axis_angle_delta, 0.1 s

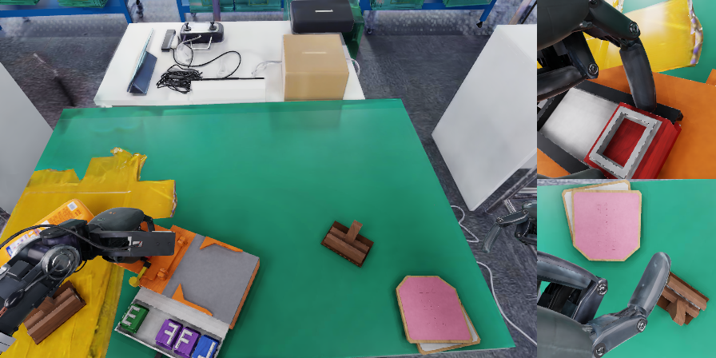R 291 -343 354, -47 53 -70, 88 31 -35, 62, tips 90 120 71, 58 148 148, 33 95 74, 11 104 76, -11 113 68. L 451 243 84, -7 -19 -98, -92 40 -2, 40, tips 51 -124 96, 3 -140 150, -10 -96 73, -31 -98 75, -50 -97 68. Camera 153 -23 734, 59 -2 -81, -2 -100 1

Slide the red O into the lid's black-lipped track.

right position: 0.0 0.0 0.0; rotation: -0.67 -0.54 -0.50 0.1; gripper: 6.1; thumb: 0.0 0.0 0.0; index: 0.0 0.0 0.0; ring: 0.0 0.0 0.0
left position: 1.1 2.6 0.1; rotation: 0.58 -0.31 0.75 0.4; gripper: 0.0; thumb: 0.0 0.0 0.0; index: 0.0 0.0 0.0
